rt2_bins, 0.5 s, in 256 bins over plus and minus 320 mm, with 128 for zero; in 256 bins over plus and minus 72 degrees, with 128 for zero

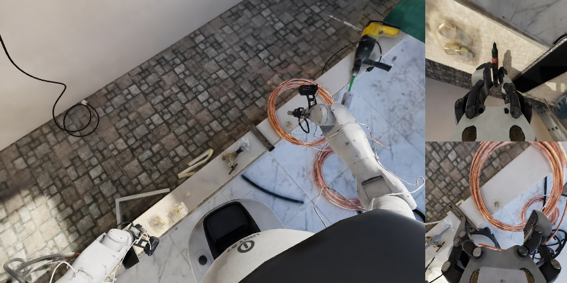R 416 -549 170, 43 -18 -88, -39 -92 0, 119. L 261 390 30, 2 -10 -99, -58 81 -9, 11. Camera 229 21 1099, 25 -13 -96, -45 -90 0

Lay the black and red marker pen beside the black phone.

0 128 128 128 128 128 128 0 128 129 124 128 128 128 255
